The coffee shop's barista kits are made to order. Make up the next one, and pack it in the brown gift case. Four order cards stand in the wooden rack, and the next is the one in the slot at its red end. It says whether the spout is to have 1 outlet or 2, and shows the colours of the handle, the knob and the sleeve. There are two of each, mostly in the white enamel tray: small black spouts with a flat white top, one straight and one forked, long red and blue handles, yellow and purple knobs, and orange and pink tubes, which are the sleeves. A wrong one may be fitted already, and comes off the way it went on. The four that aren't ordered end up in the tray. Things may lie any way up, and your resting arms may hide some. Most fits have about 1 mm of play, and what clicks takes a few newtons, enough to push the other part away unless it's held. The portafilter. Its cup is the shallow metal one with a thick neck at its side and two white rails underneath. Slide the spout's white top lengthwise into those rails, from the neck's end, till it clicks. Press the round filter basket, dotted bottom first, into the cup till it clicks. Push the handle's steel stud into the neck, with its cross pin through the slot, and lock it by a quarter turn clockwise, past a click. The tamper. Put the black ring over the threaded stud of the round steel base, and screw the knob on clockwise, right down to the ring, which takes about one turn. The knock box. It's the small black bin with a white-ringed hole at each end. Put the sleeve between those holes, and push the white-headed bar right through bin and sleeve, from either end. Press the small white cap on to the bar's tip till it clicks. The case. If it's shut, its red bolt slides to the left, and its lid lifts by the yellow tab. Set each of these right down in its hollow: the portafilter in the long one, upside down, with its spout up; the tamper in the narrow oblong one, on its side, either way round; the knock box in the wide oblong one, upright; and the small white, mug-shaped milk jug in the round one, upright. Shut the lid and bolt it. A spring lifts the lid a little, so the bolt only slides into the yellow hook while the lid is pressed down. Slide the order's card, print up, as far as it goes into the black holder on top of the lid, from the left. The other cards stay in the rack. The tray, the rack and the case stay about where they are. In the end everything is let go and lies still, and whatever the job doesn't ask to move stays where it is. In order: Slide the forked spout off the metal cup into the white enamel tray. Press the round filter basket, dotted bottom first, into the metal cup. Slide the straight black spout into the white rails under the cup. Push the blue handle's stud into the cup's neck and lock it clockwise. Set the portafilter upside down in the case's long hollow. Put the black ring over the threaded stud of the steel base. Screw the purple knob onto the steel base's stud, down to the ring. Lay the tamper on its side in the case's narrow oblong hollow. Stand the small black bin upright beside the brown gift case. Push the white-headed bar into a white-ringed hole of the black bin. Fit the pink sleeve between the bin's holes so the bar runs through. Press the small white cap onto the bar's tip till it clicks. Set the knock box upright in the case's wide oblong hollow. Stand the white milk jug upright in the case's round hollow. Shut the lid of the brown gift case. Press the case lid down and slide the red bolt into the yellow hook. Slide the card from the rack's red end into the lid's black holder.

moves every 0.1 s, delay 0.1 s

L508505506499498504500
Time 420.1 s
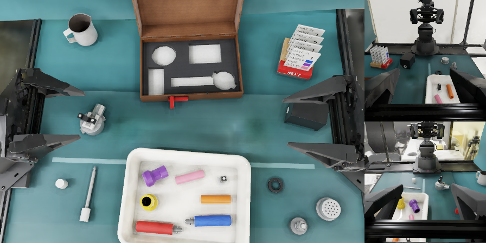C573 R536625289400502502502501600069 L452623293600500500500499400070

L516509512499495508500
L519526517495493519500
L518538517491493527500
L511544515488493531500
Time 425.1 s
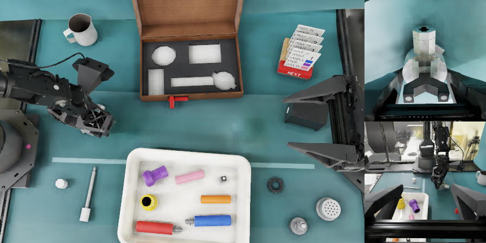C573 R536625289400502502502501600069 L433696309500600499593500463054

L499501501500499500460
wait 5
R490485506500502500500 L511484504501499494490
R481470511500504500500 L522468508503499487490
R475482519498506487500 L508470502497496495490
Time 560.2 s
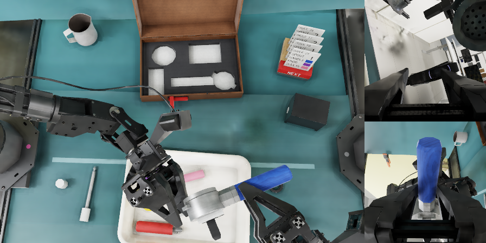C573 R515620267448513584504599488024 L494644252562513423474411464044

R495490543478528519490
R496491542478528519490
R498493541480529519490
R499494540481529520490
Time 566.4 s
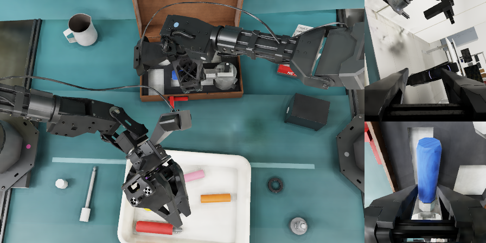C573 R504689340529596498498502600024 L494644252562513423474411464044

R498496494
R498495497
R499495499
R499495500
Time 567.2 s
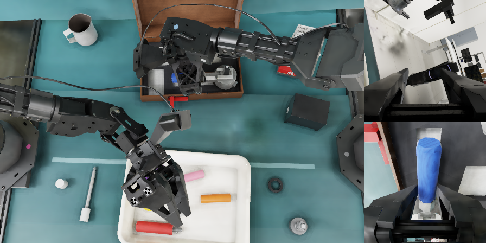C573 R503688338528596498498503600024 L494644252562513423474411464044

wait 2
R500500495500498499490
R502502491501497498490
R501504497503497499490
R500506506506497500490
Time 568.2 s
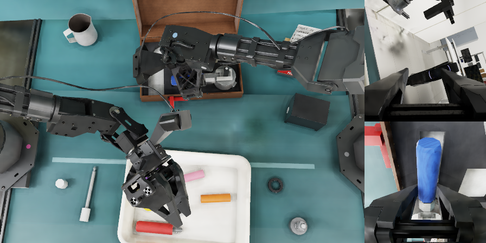C573 R503690338528596503494498600024 L494644252562513423474411464044

R502507503
R502506503
R502506503
R502506503
R502506503
R502506503
R502506502
R502506502
R502506501
R501505501
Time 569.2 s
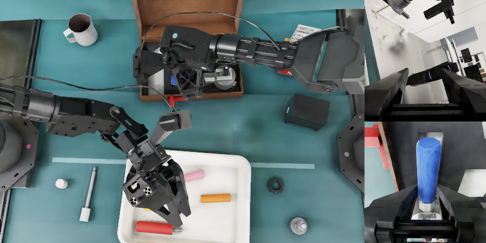C573 R503690338529596504494498600024 L494644252562513423474411464044

R501503501
hold
hold
hold
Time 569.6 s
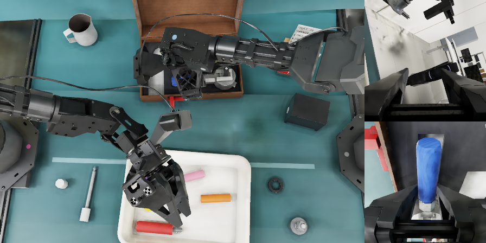C573 R503691339529596504494498600024 L494644252562513423474411464044

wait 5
L502499496501501498500
L502498493502503496500
L496503486511511490500
L489509481520518485500
R500501499 L484514478524522482500
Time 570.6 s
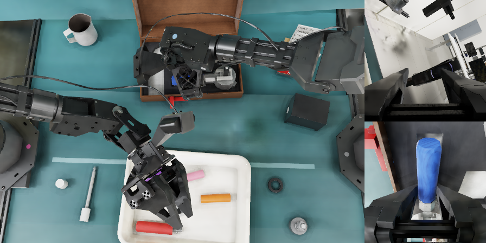C573 R503691339529596504494498600024 L494644250556517419461419456044

R500502497 L482517478525524482500
R500504498501499499490 L481519482524524482500
R501505498502499499490 L481520485524525482500
R501504499 L482521489523526482495
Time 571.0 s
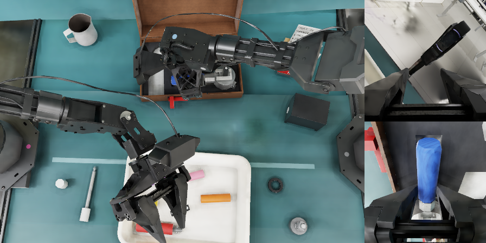C573 R503692339529596505495497600024 L488650244538532413431447451044

R502504500503499499490 L482521492523526482495
R502503499 L483522496522526482500
R502503497 L483523499522527482500
R502502497500499499515 L485523503521527483500
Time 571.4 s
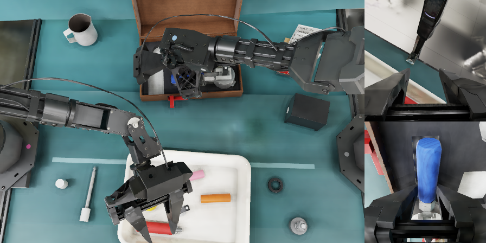C573 R503692340529596507495494600024 L482658243520550416408479466039

R502502496500499498515 L486522505521528483500
R502502496500499499512 L487522508521528484500
R502502496 L489521511520528485500
R488489497501498503500 L491521515520529486500
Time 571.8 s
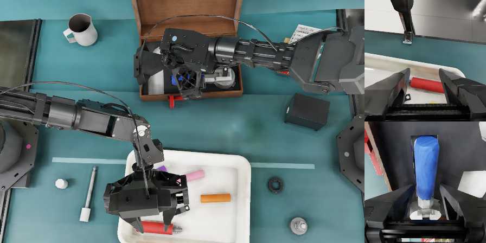C573 R504692340529595507495494600037 L478665247505568427400505498039

R474474500503498508500 L493520518520529486500
R476452492502498508518 L495519521521530487500
R485437484501498505518 L496517523521530488500
R495423473500499506510 L499514525521530489500
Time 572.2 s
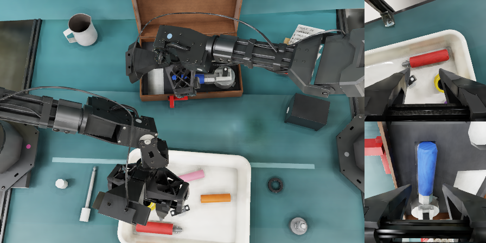C573 R498683338526596509494492599053 L476672255495584446409518538039

R500416466501500508500 L501513528521530490500
R504418460500503511500 L503511530521531491500
R506423458500504512500 L505509532521531492500
R508451469498507508500 L504506535521529494500
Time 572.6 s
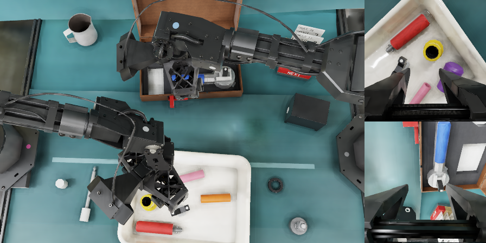C573 R499657325516598510497491600054 L476676267490596472433514573039

R509477480497509502500 L502504536520526496500
R506494491497506500500 L500502523513516498500
R503496497498503500500 L499502509506507500500
R501495500
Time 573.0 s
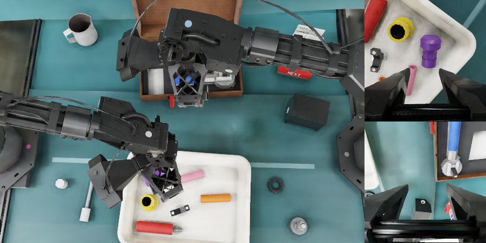C573 R501652320516599506503494600054 L477677276489599491452503588039

R501494501
R501494502 L500500498
R500495501 L500501498
R500495502 L500501497
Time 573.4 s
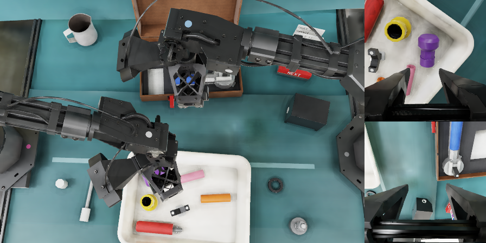C573 R501652319517598505503494600054 L477677276489599491452502588039

R500495501
R500496502
R500497502
R500499502
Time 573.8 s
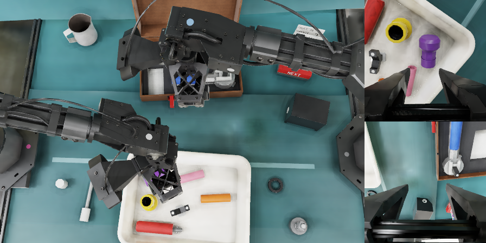C573 R501651320516599505504494600054 L477677276489599491453502588039

hold
hold
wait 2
R503477489501498505500 L495511501501500503500
R507455478502496510500 L489522501502501506500
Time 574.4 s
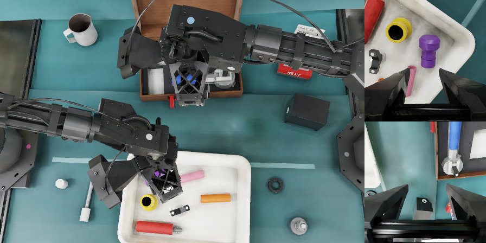C573 R502649320514599505504494600054 L477678276488599492452502588039

R516444464500498511500 L496521504503503501500
R523447454498500509500 L503516506503505496500
R535462445496498504500 L503509504502505496500
R544475440495494500500 L499506503501503499500
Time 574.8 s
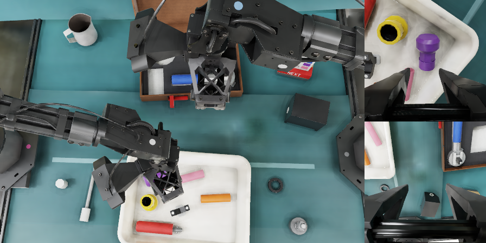C573 R509628307499600505506495600054 L478682277491599495455500590039

R542498442496484496500 L495505501
R537516447497475494500 L494504501
R532528455498467494500 L495503501
R531531461499463496500 L494504501
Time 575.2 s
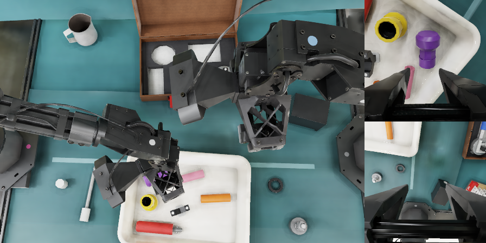C573 R523627289501600501481499598054 L478683277491599495456500590039

R533534465499461496500 L496503501
R535536467500461496500 L498502501
R537538470500461496500
R539539472500460496500
